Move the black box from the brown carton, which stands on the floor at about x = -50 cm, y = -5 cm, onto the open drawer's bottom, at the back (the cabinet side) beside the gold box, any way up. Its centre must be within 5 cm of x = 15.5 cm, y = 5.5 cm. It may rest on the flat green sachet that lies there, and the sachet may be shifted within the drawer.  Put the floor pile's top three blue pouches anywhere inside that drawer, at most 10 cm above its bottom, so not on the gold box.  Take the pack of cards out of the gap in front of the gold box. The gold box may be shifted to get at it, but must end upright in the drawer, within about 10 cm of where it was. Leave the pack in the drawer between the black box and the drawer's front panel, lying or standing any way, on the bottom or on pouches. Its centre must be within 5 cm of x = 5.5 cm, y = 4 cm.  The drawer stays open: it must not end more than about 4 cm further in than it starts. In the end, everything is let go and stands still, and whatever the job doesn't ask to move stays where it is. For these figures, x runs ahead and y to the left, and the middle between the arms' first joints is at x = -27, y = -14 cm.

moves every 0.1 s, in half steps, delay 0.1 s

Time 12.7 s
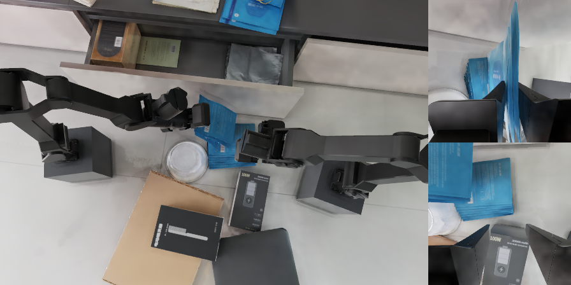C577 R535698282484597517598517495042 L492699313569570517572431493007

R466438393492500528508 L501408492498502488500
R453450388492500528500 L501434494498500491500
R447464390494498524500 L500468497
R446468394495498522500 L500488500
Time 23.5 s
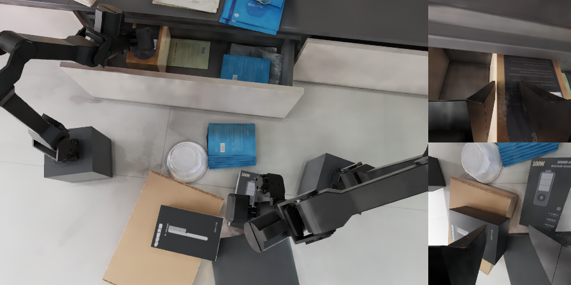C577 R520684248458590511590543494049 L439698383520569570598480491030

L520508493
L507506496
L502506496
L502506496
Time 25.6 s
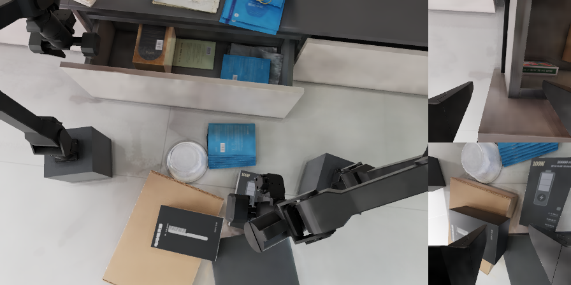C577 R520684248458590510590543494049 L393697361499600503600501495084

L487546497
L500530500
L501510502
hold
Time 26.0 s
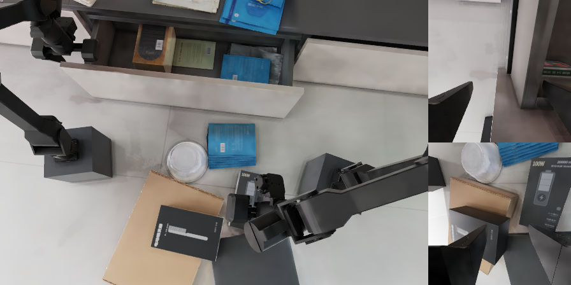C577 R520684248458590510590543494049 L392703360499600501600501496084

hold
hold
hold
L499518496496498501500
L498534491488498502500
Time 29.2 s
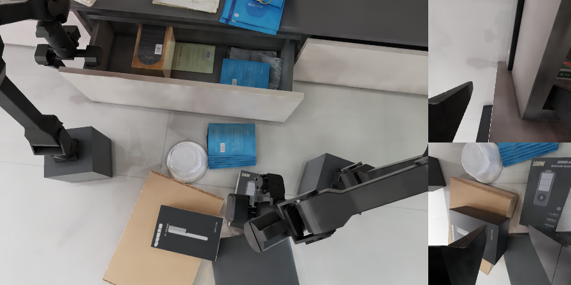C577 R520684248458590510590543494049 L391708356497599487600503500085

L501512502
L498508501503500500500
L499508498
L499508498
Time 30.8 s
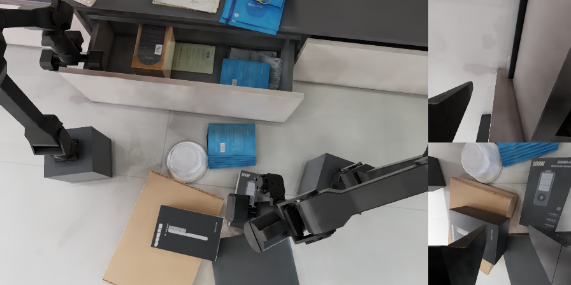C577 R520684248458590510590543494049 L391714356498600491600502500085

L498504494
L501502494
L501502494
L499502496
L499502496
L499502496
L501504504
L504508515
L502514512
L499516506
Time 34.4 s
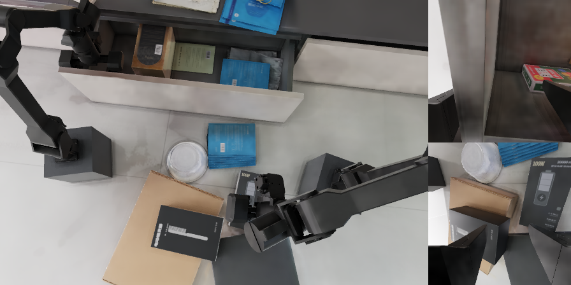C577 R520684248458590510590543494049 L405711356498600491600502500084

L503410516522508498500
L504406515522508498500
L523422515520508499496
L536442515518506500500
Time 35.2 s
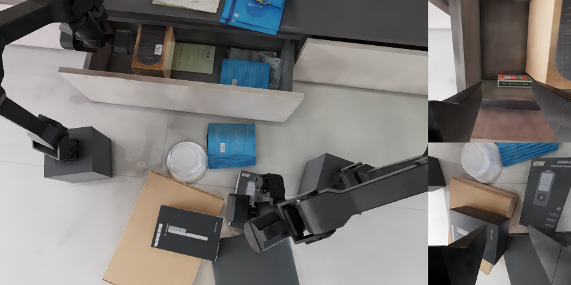C577 R520684248458590511590543494049 L425688364497598519600504492056

L623486532529506504476
L622488537531510503494
L603502539535526505490
L590512539539540506500
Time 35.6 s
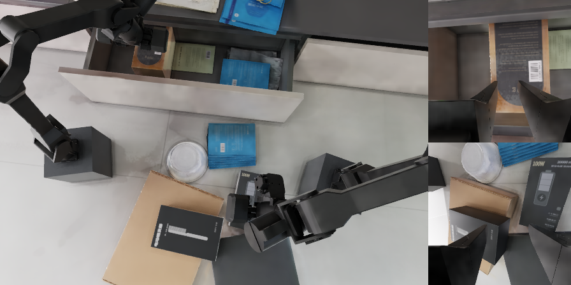C577 R520684248458590511590543494049 L448687371497592540598510485032

L569518536536540506500
L557518531531538506500
L533524524518524503500
L517530517510512502500
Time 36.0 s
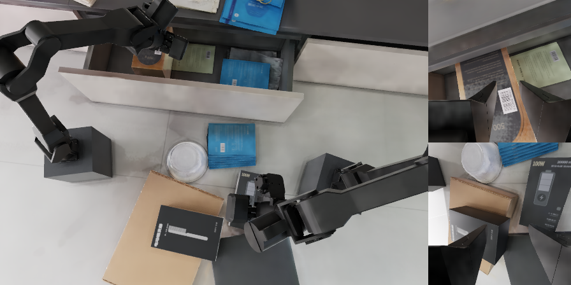C577 R520684248458590511590543494049 L460692377506581558590520462027

L505518509
L501504504
L500496503
L501496502
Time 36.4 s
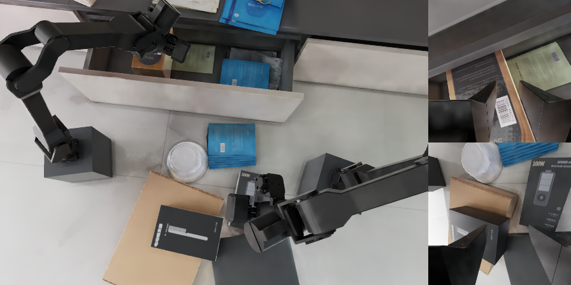C577 R520684248458590511590543494049 L460695378507581558590520462027

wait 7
L501512502
L501526504
L497530500
L494526492
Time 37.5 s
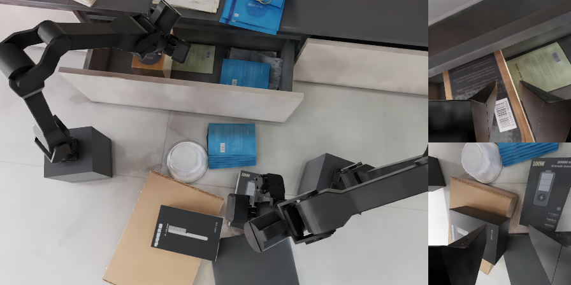C577 R520684248458590511590543494049 L460698379507581559590520462027

L482514497
L469512500
L446510501
L429508499
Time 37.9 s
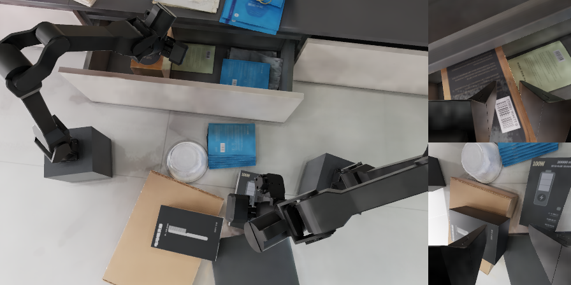C577 R520684248458590511590543494049 L456698379509580560591518462027

L422510500
L423508502
L423510504
L423510504
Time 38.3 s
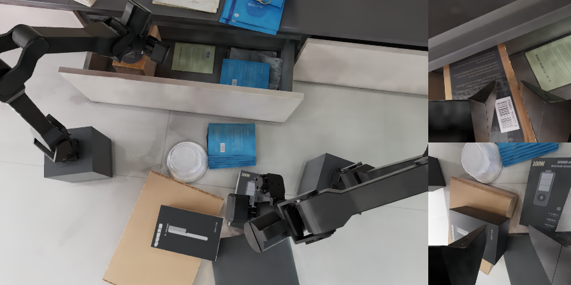C577 R520684248458590511590543494049 L441698380509580560591518462028

L426508505
L426508505
L443508501
L456506500
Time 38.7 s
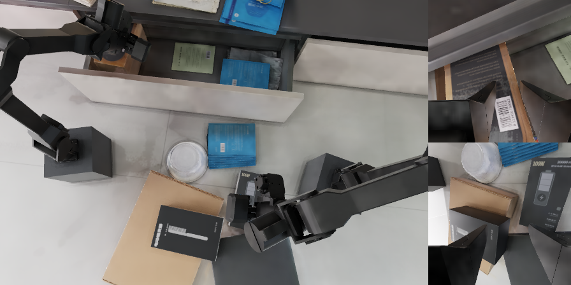C577 R520684248458590511590543494049 L428698381509580560591519462028

L476508496
L489508496
L495508497
L493508495
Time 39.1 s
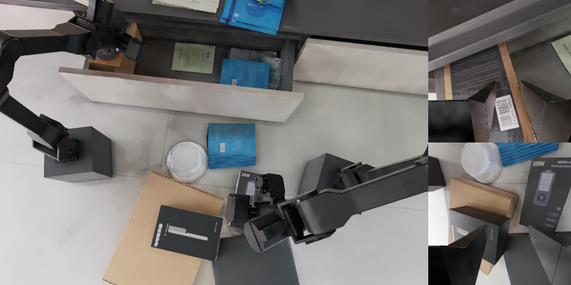C577 R520684248458590511590543494049 L426698381509580559591518462028

L495506497
L495508497
L495508497
L493508495
L493508495
L499488490
L506468485
L510466478491492505500
L511476473485484504500
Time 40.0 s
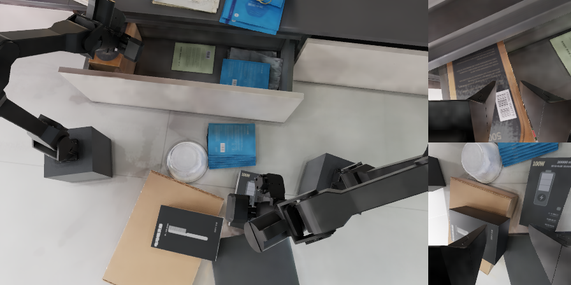C577 R520684248458590511590543494049 L427694379506582557591519463028

L511486460474470506500
L511492451464460507500
L514494444458454509500
L513498440458452512500
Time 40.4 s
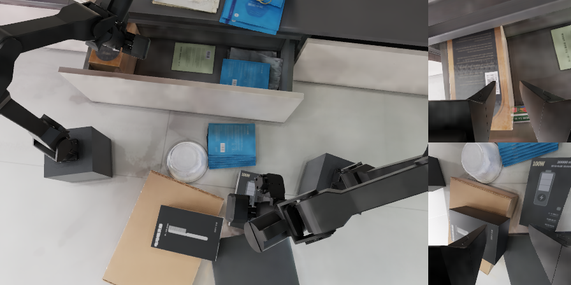C577 R520684248458590511590543494049 L429691370490592537597518482028

L513512447464460519489
L511526454469466528489
L508542462475474536490
L504548468479480541493
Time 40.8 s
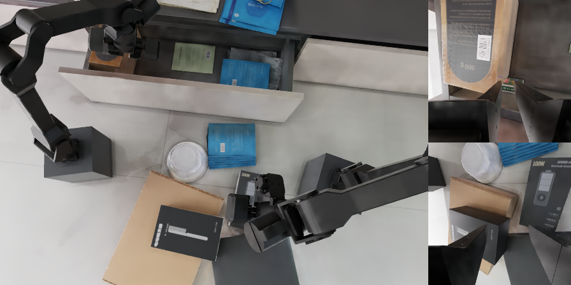C577 R520684248458590511590543494049 L432695360466593511594534501010

L499548474480486538491
L493542480481488534500
L484538484482492531500
L483538486482494531500
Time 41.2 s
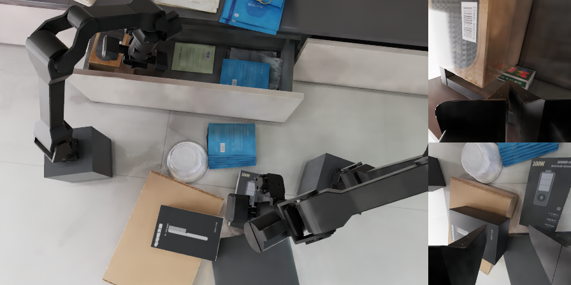C577 R520684248458590511590543494049 L431704356444583497583556503000

L480536488482496528500
L481534490484496524500
L481532490484498518500
L482530491486498514500
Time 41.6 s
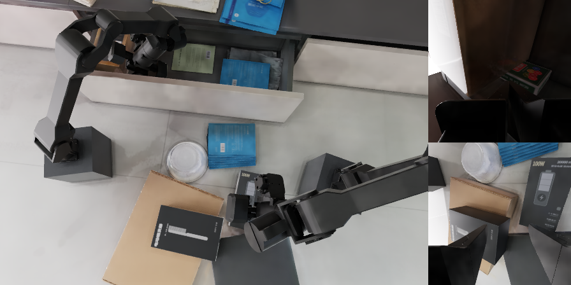C577 R520684248458590511590543494049 L427711354431571486572569496000

L489518496492500509500
L496506498
hold
hold
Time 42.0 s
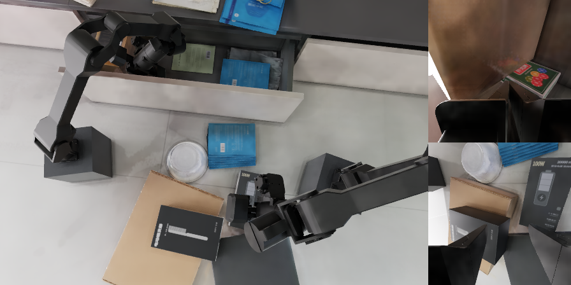C577 R520684248458590511590543494049 L426713353429568484570572494000

hold
L499508498
L499514498
L495516497
L495516497
L509510498500498497500
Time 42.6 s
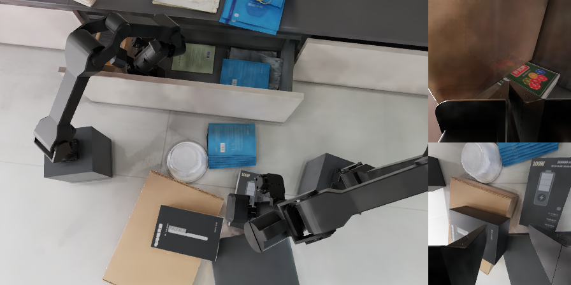C577 R520684248458590511590543494049 L425715353429568484570572494000

L522506495
L529504497499500496500
L533504496498500494500
L530506496499500493500
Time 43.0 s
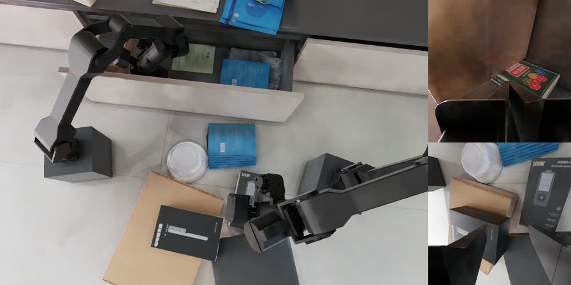C577 R520684248458590511590543494049 L429715353430569483571570494000

L529504494
L517490496499500496500
L506478498
L482484500500498503500
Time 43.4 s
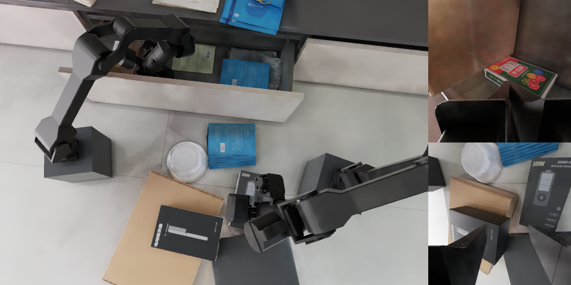C577 R520684248458590511590543494049 L433714352433572483574567494000

L461494504501500507500
L457506505501500507500
L463508505501500507500
L477514504
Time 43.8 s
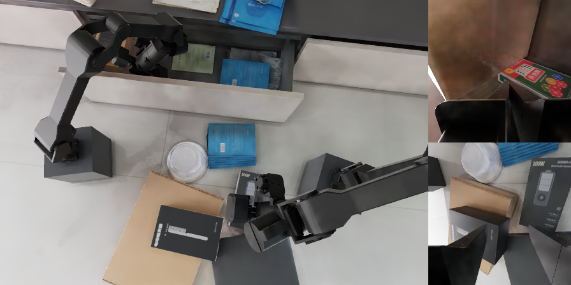C577 R520684248458590511590543494049 L426714353429569483570571495000

L490518501
L510514499
L520506496
L535504495501500494500
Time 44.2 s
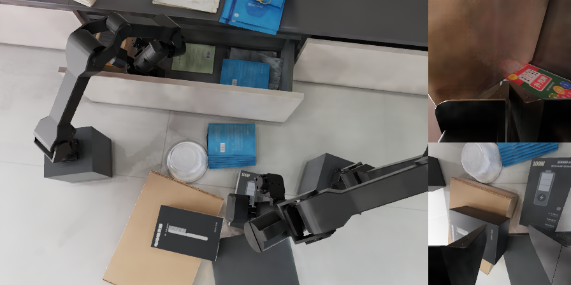C577 R520684248458590511590543494049 L426715353428567484569572493000

L543504493499500490500
L549504493497498487500
L549504493497498487500
L548504492497500487500
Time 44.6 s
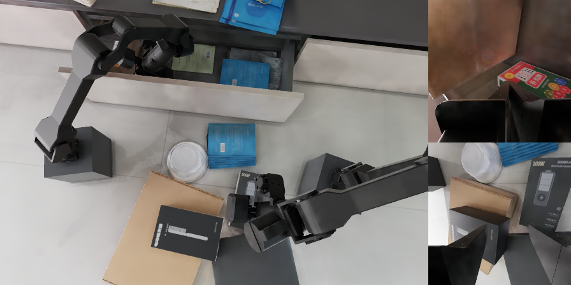C577 R520684248458590511590543494049 L435715352433572483574567494000

L548504492500500487500
L549504493500500487500
L547504494498500486500
L547504494498502486500
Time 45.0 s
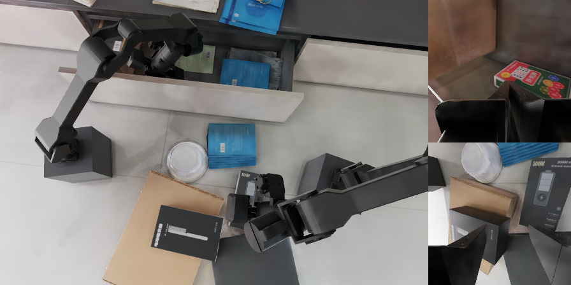C577 R520684248458590511590543494049 L444715351439578482579560494000

L547504494498502486500
L545504494498502488500
L540504495499500490500
L523504496499500493500
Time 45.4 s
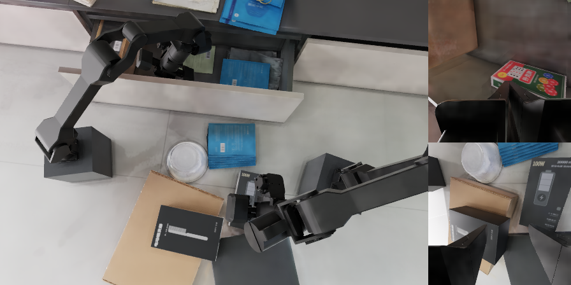C577 R520684248458590511590543494049 L452715351446582483584554492000

L510504497
L502504499
L502504499
L502504499
L502504499
L500504497
L500506497
L502504499
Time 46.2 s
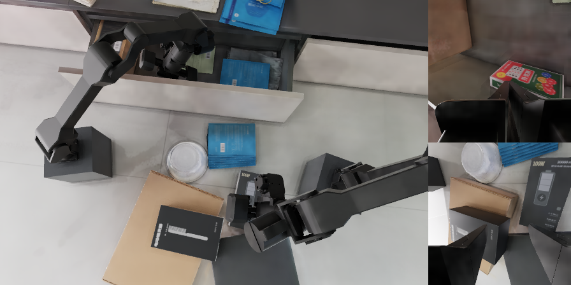C577 R520684248458590511590543494049 L453715350447583483585552492000

L502488499503500500500
L502472499507500499500
L497456497510500484514
L493444498508502470507
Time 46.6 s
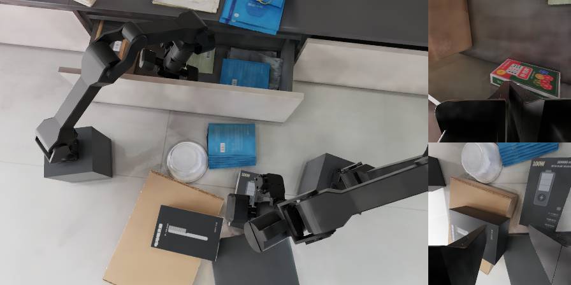C577 R520684248458590511590543494049 L454711350450585486587550494001

L495430497511504460512
L501418494511508457500
L512402490514508460519
L525394487513510466509
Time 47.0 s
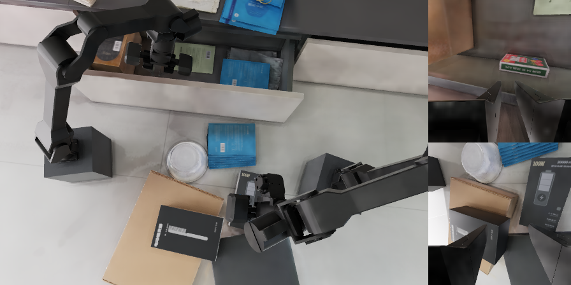C577 R520684248458590511590543494049 L454695349477597495597523493019

L523406471513508471516
L515422456508506475509
L503446425505504478518
L499458405505502478512
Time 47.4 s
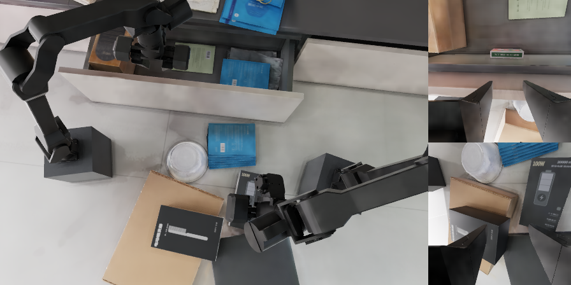C577 R520684248458590511590543494049 L458678341495600503599506489041

R487508482497502505500 L493476386503502479515
R474514462495504509500 L497486380502502480507
R457520442492508515500 L502506378500504482510
R446524433491510518500 L507516380500504482505
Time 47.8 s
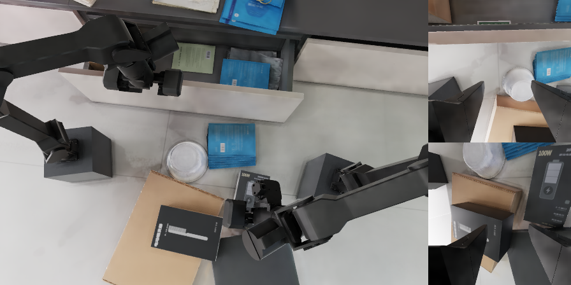C577 R516687242453588509588547491049 L458675317509599505599492487057

R441526427491510520500 L507524380500504482507
R443526428491512520500 L508524379500506482500
R454520439491508518500 L508526379500506482507
R464516454492506512500 L508526379500506482505
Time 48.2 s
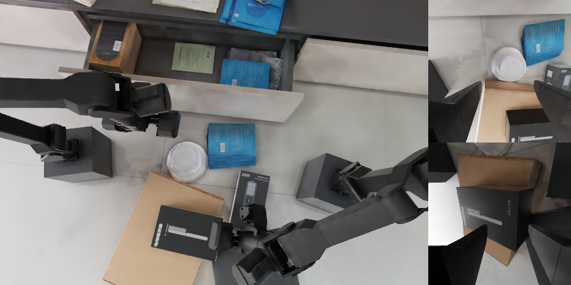C577 R505693228442581508579558481049 L460680293522597505596479482065

R482510479497504505500 L507526380499506483507
R494502492 L507526380499506483500
L507524380500504482507
L507526380500504482500
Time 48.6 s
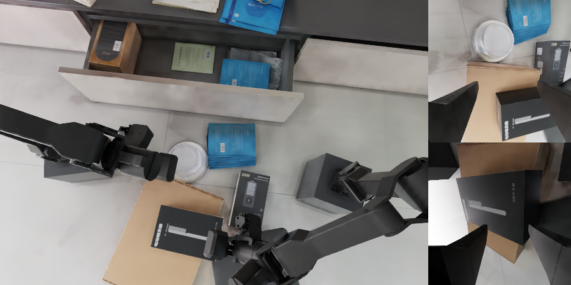C577 R503694225441580508578559479049 L461685268535594504592467478072

L507530380498504486505
L506534383499504490500
L504540390499502493500
L504546395
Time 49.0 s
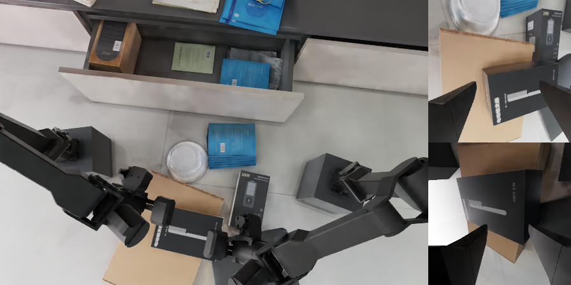C577 R503694225441580508578560479049 L463692245542590503588460475076

L501538421
L501526445
L501512476
L499506493
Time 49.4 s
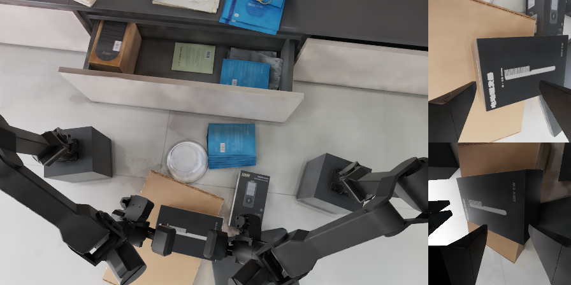C577 R503694225441580508578560479049 L463697233543590503588459475076

hold
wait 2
R501518504499498498500 L504518502
R501534510499496498500 L507536502499498498500
R498544507 L508544501
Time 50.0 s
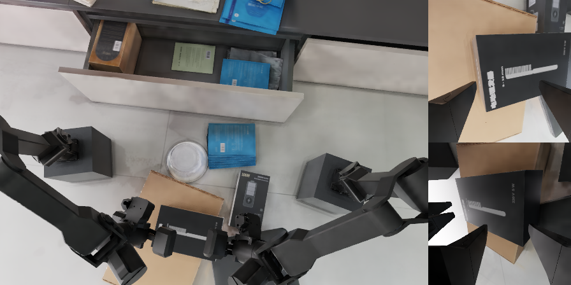C577 R503697226441580506578559480049 L464701234543590503588459476076

R495542504 L509544498
R490530501 L510530497
R487520503 L513518497
R484504503 L518502493
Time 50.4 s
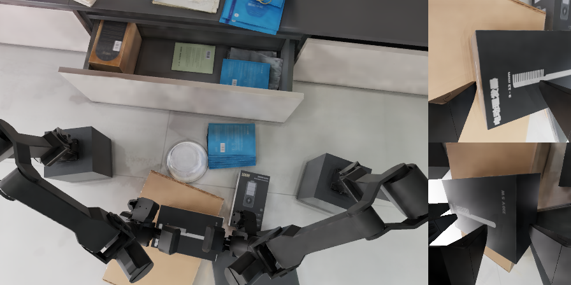C577 R501703227441581506578559480049 L465707233544590503588458477076

R481496503 L520494493
R483492501 L518488493
R486492502 L516488494
R487492500 L515488493
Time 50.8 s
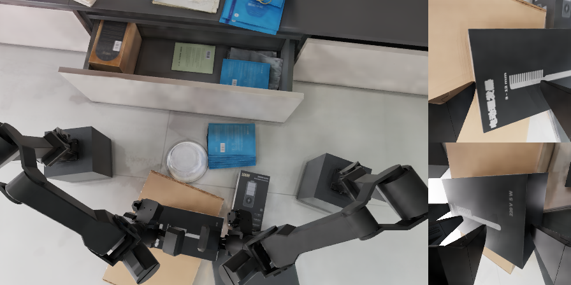C577 R500703227443582506580557481052 L467707233541591504589461476078

R490492501 L513488494
R491486502 L513482494
R488480502 L515478493
R489464499 L512464495
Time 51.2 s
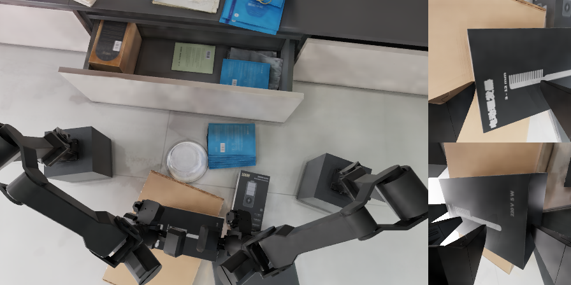C577 R500703227444583505581556481052 L467706232540592504589462476078

R490452501 L510452497
R491446502 L510444497498498494500
R491446505 L509444498
R490462503 L510464497
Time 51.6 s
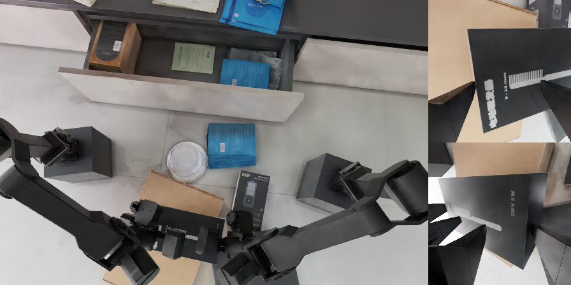C577 R500695227444583505581556482052 L467698232540591504589462475078

R491482502 L512480495
R491492502 L512490498
R491490502 L512490498
R490490503 L510490497
R491490502 L509490498
R490490501 L510490497
R490490501 L512490498
R490488503 L510490497
R490490503 L510490497
R491472518 L510470512
R494450531 L512450527
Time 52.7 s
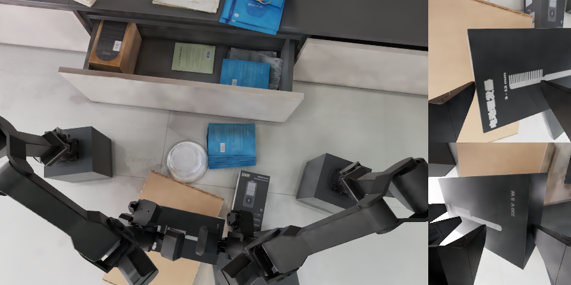C577 R500692227444583505581556481052 L467696233540591504589462476078

R490432563 L507434559
R483424589502500506500 L504426586502498496500
R477428610507500505500 L495432606505498496500
R472434617507498505500 L490440613503498495500
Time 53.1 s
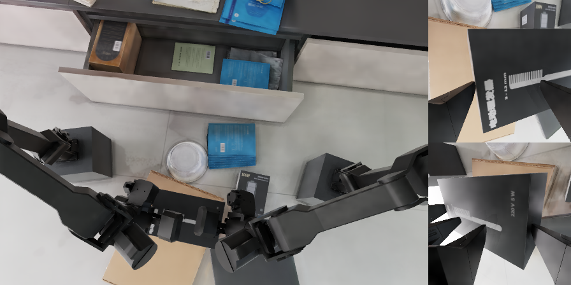C577 R499680243444583506581556483052 L466683249540592506590463476078

R471440618507498505500 L488444617503496495500
R473442621508498504500 L490444615506496495500
R481442620509498505500 L495444616509496495500
R486444621512496505500 L501446617509496495500
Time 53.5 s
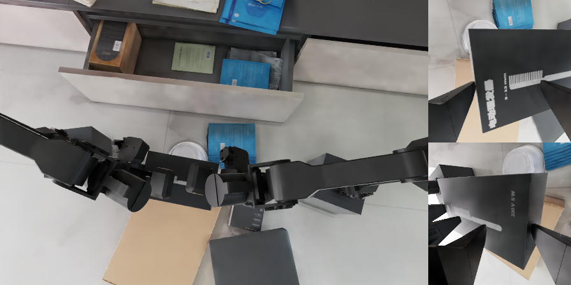C577 R495671267444583509581556486052 L462674272540591511590463477078

R491444620514496504500 L506446617509496495500
R496444620515496506500 L511446616509498495500
R500448622515496506500 L514446616512498495500
R499452621517494504500 L512450618513496497500
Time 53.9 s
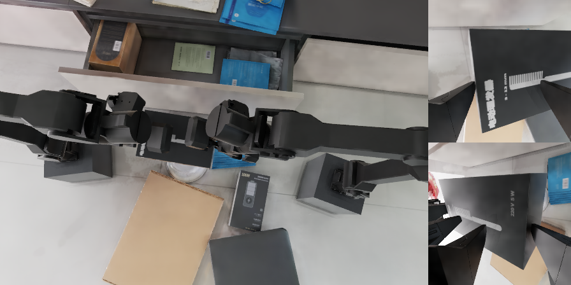C577 R495662292443581516581558493052 L463664297539590519591465477078

R498456622519492505500 L512456618513496497500
R498460622519492505500 L513460619513496497500
R498468622519492505500 L512466618516496497500
R498472622521494506500 L512472618516496497500
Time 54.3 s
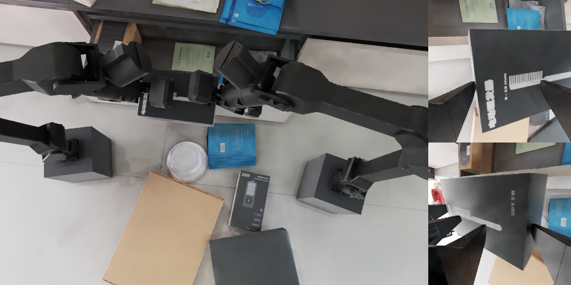C577 R496656317442578523581559503052 L463657321538588529592468478078

R497482618521496503500 L511482616516498497500
R494488614518496500500 L512488615515502496500
R491504601518498500500 L510508606515502496500
R490520591520498502500 L510522596515502496500
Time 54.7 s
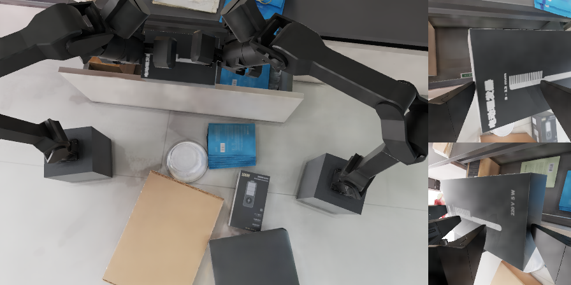C577 R497655341442575532581558512052 L464657344538584538592470476078

R488548573520498502500 L507550575515504496500
R486562558520496502500 L507566562515502496500
R485578538518496500500 L506580542513502497500
R483582527516498500500 L507584528512504495500
